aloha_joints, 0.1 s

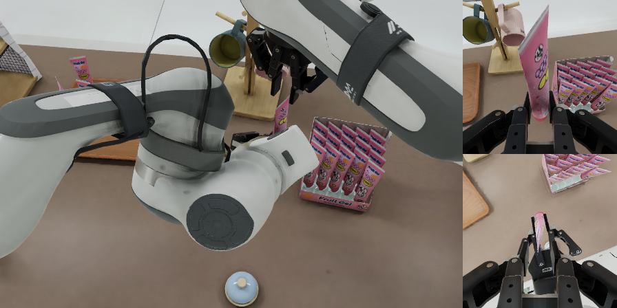R joints 68 15 -35 -71 8 82 64, 462 -23 372, 0 0 -100, -46 -89 0, 30. L joints -33 -8 -21 -129 73 153 -95, 462 -24 245, 79 -19 -59, -23 -97 0, 24. Camera 2 2 851, 57 7 -82, 12 -99 -1
[-0.577, -0.134, -0.363, -2.259, 1.276, 2.679, -1.663, 0.27, 1.180, 0.256, -0.602, -1.235, 0.139, 1.439, 1.119, 0.34]

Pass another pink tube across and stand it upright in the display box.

[-0.578, -0.134, -0.363, -2.259, 1.276, 2.676, -1.664, 0.00, 1.195, 0.252, -0.605, -1.277, 0.121, 1.471, 1.203, 0.35]
